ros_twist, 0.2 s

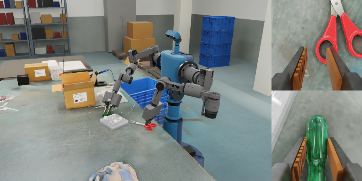R 567 22 24, 50 36 -79, 58 -81 0, 21. L 367 331 52, 14 -28 -95, -88 -48 1, 21. Camera 942 1678 811, -32 -88 -34, -94 34 0

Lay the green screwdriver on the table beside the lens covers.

right_twist: {linear: {x: 0.001, y: 0.001, z: -0.007}, angular: {x: 0.01, y: 0.01, z: -0.02}}
right_gripper: {position: 0.041}
left_twist: {linear: {x: 0.000, y: 0.000, z: 0.000}, angular: {x: 0.00, y: 0.00, z: 0.00}}
left_gripper: {position: 0.020}
